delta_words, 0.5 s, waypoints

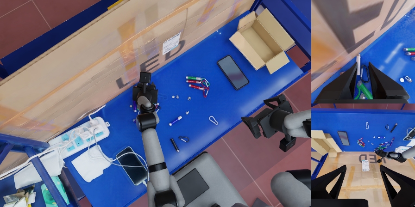R 308 776 159, -32 84 43, -81 0 -59, 89. L -29 1067 340, 15 63 76, 99 -6 -15, 29. Camera 1102, 0 97 23, 100 0 0

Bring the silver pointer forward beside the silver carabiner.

L left 3 down 3 away 7 tipaway 3 ccw 4 tipright 1 open 1
